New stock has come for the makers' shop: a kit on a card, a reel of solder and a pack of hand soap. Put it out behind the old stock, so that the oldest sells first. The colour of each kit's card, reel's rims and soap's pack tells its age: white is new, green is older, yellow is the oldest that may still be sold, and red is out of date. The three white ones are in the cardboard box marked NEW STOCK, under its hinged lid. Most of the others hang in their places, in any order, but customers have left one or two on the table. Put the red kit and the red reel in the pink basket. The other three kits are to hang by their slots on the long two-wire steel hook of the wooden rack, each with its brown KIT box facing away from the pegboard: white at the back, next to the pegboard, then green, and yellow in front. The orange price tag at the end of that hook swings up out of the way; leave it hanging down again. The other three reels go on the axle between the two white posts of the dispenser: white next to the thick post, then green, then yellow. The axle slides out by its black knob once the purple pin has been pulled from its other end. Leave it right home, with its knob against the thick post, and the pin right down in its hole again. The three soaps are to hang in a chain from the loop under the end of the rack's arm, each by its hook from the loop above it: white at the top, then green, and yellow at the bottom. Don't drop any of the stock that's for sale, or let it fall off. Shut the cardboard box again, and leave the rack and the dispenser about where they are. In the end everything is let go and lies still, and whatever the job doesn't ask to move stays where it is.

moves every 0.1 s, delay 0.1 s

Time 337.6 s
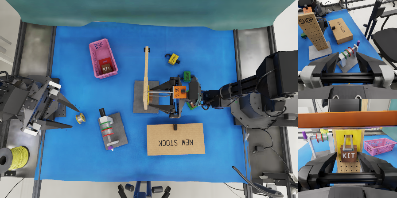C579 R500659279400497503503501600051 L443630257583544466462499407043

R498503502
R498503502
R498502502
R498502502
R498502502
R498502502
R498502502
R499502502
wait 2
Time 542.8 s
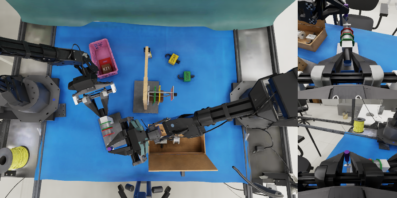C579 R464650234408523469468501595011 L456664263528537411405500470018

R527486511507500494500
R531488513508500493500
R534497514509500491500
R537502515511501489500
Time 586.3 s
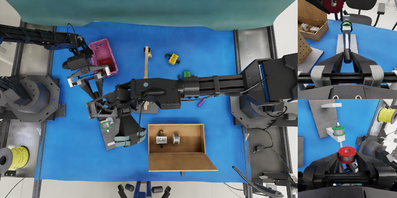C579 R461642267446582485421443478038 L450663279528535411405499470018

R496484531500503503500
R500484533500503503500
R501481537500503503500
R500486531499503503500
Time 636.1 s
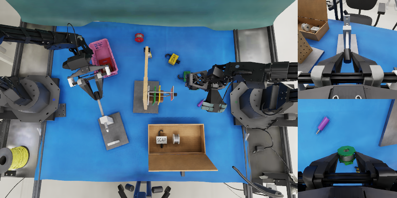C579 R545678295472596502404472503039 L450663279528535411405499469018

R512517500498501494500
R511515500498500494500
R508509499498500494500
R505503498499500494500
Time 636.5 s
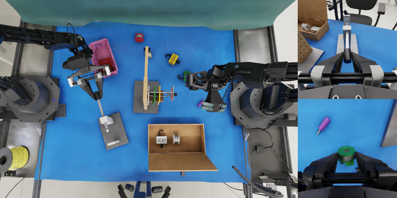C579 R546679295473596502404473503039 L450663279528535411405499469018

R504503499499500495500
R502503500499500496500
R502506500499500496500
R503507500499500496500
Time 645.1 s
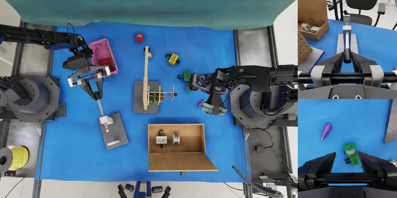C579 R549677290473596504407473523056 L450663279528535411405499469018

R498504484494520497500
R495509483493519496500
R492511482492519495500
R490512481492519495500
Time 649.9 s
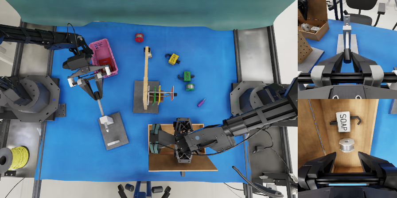C579 R528677241499600500504500600052 L450663279528535411405499469018

R497494502
R499499502
R500502501
R502505501
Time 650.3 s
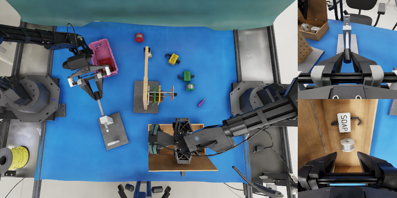C579 R527676240499600500504500600051 L450663279528535411405499469018

R504508502
R506508502
R506506502
R505504502
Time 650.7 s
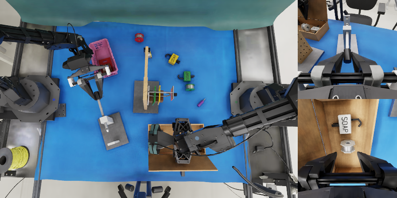C579 R527677240497600500504500600051 L450663279528535411405499469018

R505504502
R505504502
R505504502
R505504502
R505504502
R503503502
R503503502
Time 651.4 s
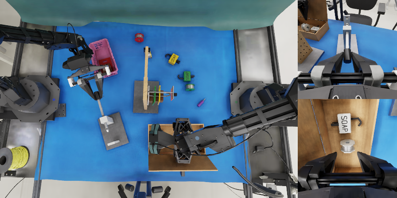C579 R528677240498600500504500600051 L450663279528535411405499469018

R503503501
R503502502
R503502502
R503502501
R503502501
R503502502
R503502501
R503502501
R503502502
R502501501
R503502501
R503502501
R503502502
R502501501
R503502501
R502501501
R502498503
R501493505
R500493504
R499493503
R498496501
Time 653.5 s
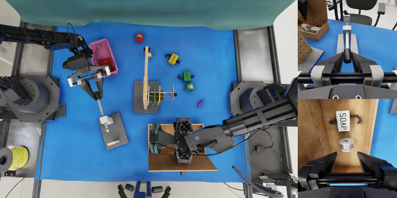C579 R529677241500600501503499600051 L450663279528535411405499469018

R498499500
R498501499
R499502500
R501502500
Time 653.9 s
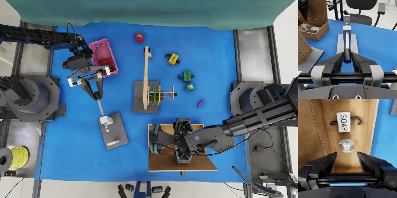C579 R528677241498600500504500600051 L450663279528535411405499469018

R502502501
R502502502
R503502501
R503502501
R503502501
R502501501
R503502501
R503502502
R503502502
R503502501
R502501502
R503502501
R502501501
R502501501
hold
R502501501
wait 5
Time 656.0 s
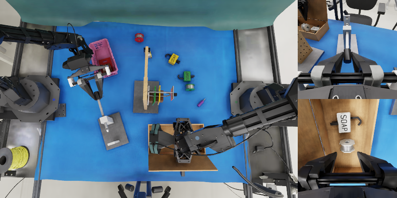C579 R528678241498600500504500600051 L450663279528535411405499469018

hold
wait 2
R498502500499500501500
R496504500498501502500
R493505500497501503500
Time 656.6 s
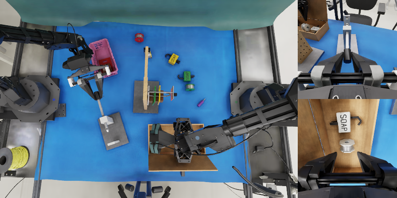C579 R528678240497600500504501600051 L450663279528535411405499469018

R494504501497501502500
R496503502
R498502502
R500503501
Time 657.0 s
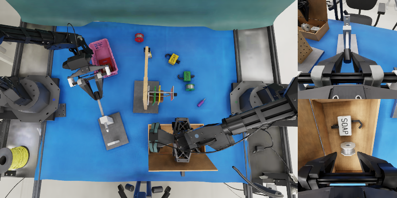C579 R526679240495600497505503600051 L450663279528535411405499469018

R502504500501500499500
R502504501
R501502501
R501502500
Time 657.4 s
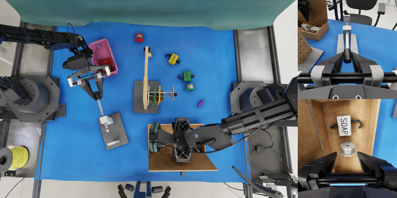C579 R527680240495600498505503600051 L450663279528535411405499469018

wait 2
R499504499
R498508499499500500500
R498510499
R499511500
R500510500
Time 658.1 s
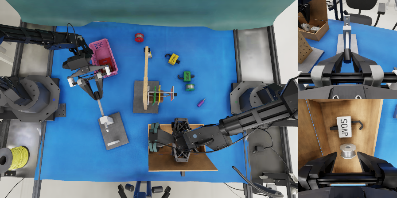C579 R526683240495600497505503600051 L450663279528535411405499469018

R500509500
R500508501
R499509501
R500508501501499499500
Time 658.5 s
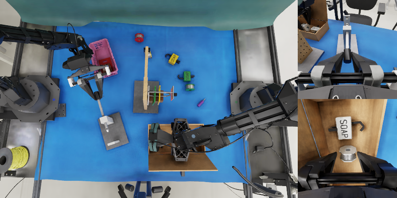C579 R526686240495600497505503600051 L450663279528535411405499469018

R500504501
hold
R500501501
R501502501
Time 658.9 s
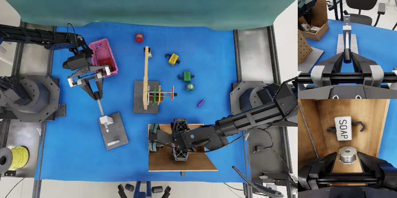C579 R527687240496600498505503600051 L450663279528535411405499469018

R501503501
hold
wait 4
R500501501500500499492
R500500501500500499492
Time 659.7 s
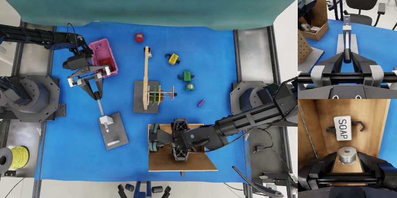C579 R527688240496600498505502600048 L450663279528535411405499469018

R499499500500500500484
R499498500500500500484
R499499500500500500484
R499499500500500500492
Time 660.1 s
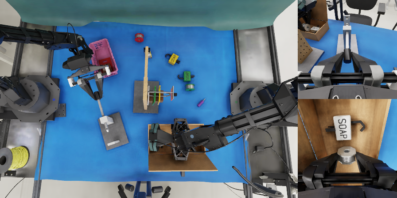C579 R527688241497600498504502600039 L450663279528535411405499469018

R499499500500500500492
R498498500500500500492
R498498500
hold
R498499500
R498498499
R498499500
R498499500
R498499500
R498499500
R498499500
R498499500
R498499500
R498499500
R498499500
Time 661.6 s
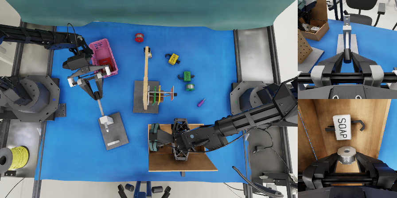C579 R527688241497600498504502600039 L450663279528535411405499469018

R498499500
R498499499
R498499500
R498499500
R498499499
R498499500
R498498500
R498499499
R498499499
R498498500
R498499499
R498484499
R499469500
R493457499499497503490
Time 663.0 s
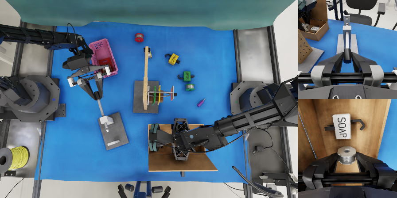C579 R528686241500600499504501600039 L450663279528535411405499469018

R487452499499493505490
R479462502499487507490
R472472504499482509490
R468479505499480509490
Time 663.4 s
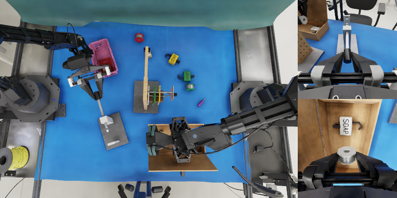C579 R523675242495600498488501599039 L450663279528535411405499469018

R468482505500480509490
R468485505501480508490
R469487504501480508490
R469487503501480508490
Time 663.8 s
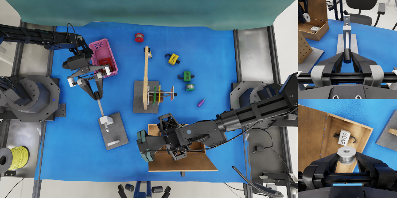C579 R513670244488599497462498592039 L450663279528535411405499469018

R470487503501480508490
R471488502502480508490
R471487502502480508490
R471487502502480508490
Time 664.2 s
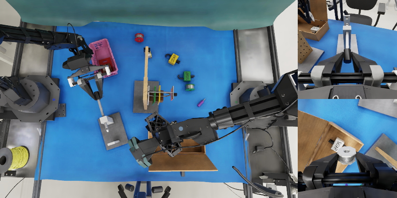C579 R504668245482598496439492579039 L450663279528535411405499469018

R471487502502480508490
R472487502502480508490
R473486501502480508490
R473485500502480508490
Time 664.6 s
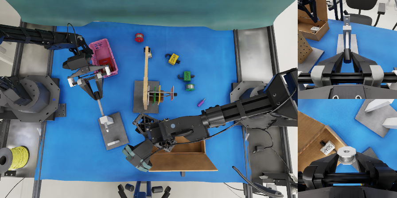C579 R496666247476597495420484558039 L450663279528535411405499469018

R472485500502481508490
R473485500502481509490
R474485499502481509490
R473483499502481509490
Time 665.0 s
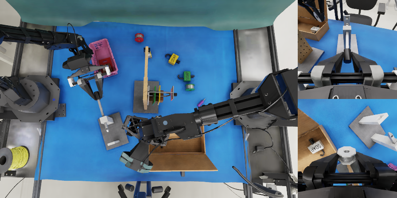C579 R488663247471595492409475534039 L450663279528535411405499469018

R474483499502481509490
R474482498503481510490
R474481498503481510490
R475482497503481510490
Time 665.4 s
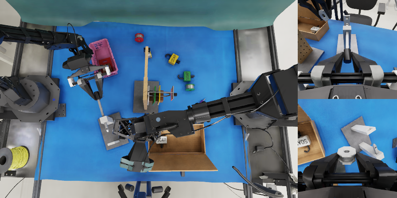C579 R480660247465593489406466508039 L450663279528535411405499469018

R476481496503481510490
R477481496502483510490
R479482497502486509490
R482483497501489508490
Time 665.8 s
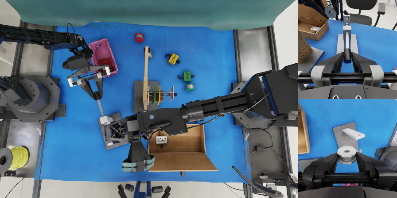C579 R473657247460591485411458484039 L450663279528535411405499469018

R485487498500493507490
R488491496499496505490
R489494497499497504490
R489494496500497504490
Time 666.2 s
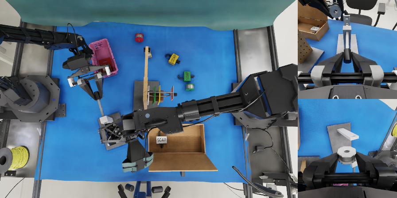C579 R470657246458589484414456475039 L450663279528535411405499469018

R489494497499497505490
R491493497499498504490
R493491498499500503490
R495490499498501503490
